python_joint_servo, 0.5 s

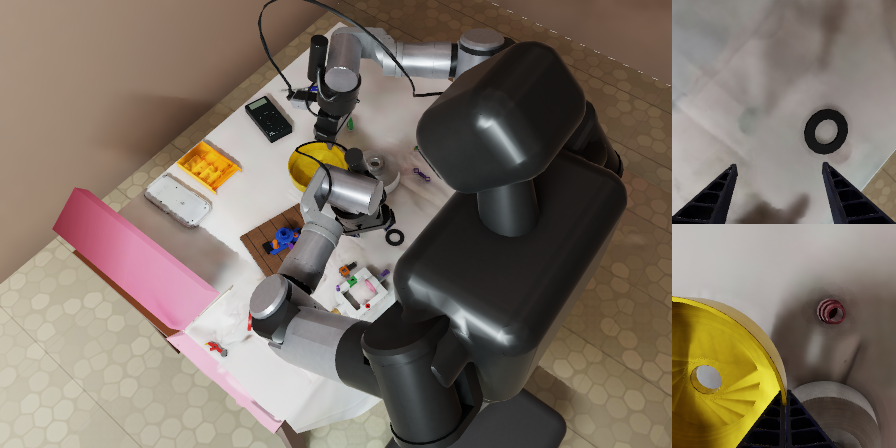R joints -68 -48 52 -70 -73 80 -69, 487 -221 110, 16 9 -98, 22 -97 -6, 3. L joints -60 15 -60 -89 55 79 58, 283 -118 56, -1 -34 -94, -70 -67 25, 62. Camera -42 415 1153, 32 -39 -86, -78 -62 -1
right.servo_j([-1.186, -0.840, 0.905, -1.217, -1.276, 1.395, -1.210])
right.gripper.move(0.003)
left.servo_j([-1.042, 0.261, -1.041, -1.548, 0.968, 1.378, 1.008])
left.gripper.move(0.062)

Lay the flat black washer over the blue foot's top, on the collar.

right.gripper.move(0.000)
left.servo_j([-1.120, 0.203, -1.217, -1.565, 0.898, 1.305, 1.144])
left.gripper.move(0.064)
